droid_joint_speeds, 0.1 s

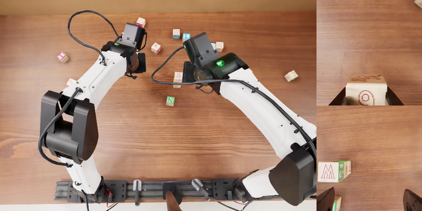R joints 27 98 79 -48 14 30, 376 -102 153, 45 -3 -89, -10 -99 -2, 64. L joints -18 115 87 -41 -9 -19, 449 128 82, 39 1 -92, 2 -100 0, 30. Camera 64 30 787, 30 1 -95, -1 -100 -1

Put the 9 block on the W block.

[-0.87, -0.32, -1.00, 0.72, -0.56, -1.28, 0.33, -0.64, 0.07, 0.41, -0.49, -0.18, -0.47, 0.85]
